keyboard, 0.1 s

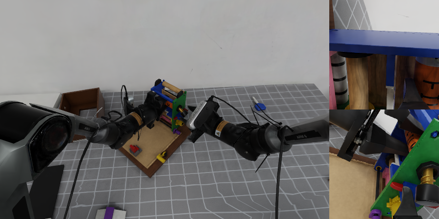R 60 470 388, -63 34 70, 62 -33 71, 42. L -16 465 445, 64 19 74, 12 -98 14, 28. Camera 597, -2 75 66, 100 3 0

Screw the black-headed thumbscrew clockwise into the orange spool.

L> x28
